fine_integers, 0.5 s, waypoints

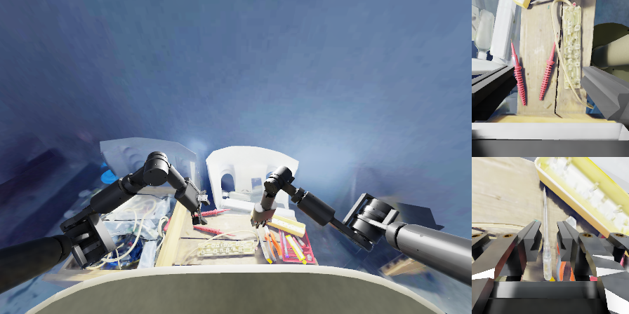R 487 -126 66, 9 2 -100, 22 -98 0, 21. L 478 126 194, 1 -34 -94, -100 -1 -1, 78. Base. Camera 115 -2 818, 78 -1 -63, -1 -100 0
48744,-12636,6649,-31136,-3422,-1366,2093,47832,12577,19351,20452,-20286,3630,7760,0,0,0

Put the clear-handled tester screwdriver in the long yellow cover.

49040,-12180,5957,-31123,-3484,-1356,2077,47836,12592,19335,20456,-20284,3625,7760,-16,-14,2
